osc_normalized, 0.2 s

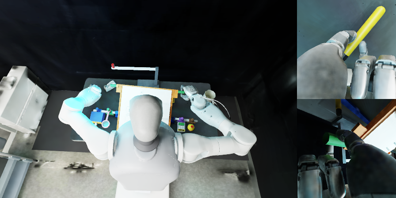R 468 -259 212, 41 22 -88, -91 8 -40, 19, tips -44 -83 197, -42 -110 197, -24 -78 97, -3 -79 92, 16 -86 81. L 512 472 44, -12 46 -88, 98 21 -2, 13, tips -42 86 191, -41 109 191, -24 80 99, -4 81 93, 14 86 82. Camera -173 -13 1281, 47 1 -88, 2 -100 1

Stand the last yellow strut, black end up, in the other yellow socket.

[0.000, 0.000, 0.000, 0.000, 0.000, 0.000, 0.88, 0.000, 0.000, 0.000, 0.000, 0.000, 0.000, 0.000, 0.000, 0.000, 0.000, 0.000, 0.000, 0.000, 0.000, 0.000, 0.022, -0.199, 0.065, -0.297, -0.056, -0.017, 1.00, 0.000, 0.000, 0.000, 0.000, 0.000, 0.000, 0.000, 0.000, 0.000, 0.000, 0.000, 0.000, 0.000, 0.000, 0.000]
